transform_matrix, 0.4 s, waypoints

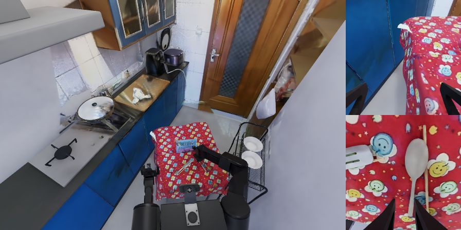R 474 -182 50, -12 -2 -99, 42 -91 -4, 25. L 438 241 97, 92 2 -39, 2 -100 0, 99. Camera -116 79 1253, 70 -4 -71, -7 -100 -1
right matrix: 0.900 0.420 -0.119 0.474 0.421 -0.907 -0.015 -0.182 -0.114 -0.036 -0.993 0.050; gripper: 0.025
left matrix: 0.394 0.018 0.919 0.438 0.003 -1.000 0.018 0.241 0.919 -0.004 -0.394 0.097; gripper: 0.099

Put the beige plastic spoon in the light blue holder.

right matrix: 0.902 0.388 -0.187 0.478 0.378 -0.922 -0.087 -0.195 -0.206 0.007 -0.978 0.013
left matrix: 0.393 0.018 0.919 0.439 0.004 -1.000 0.018 0.241 0.920 -0.003 -0.393 0.100
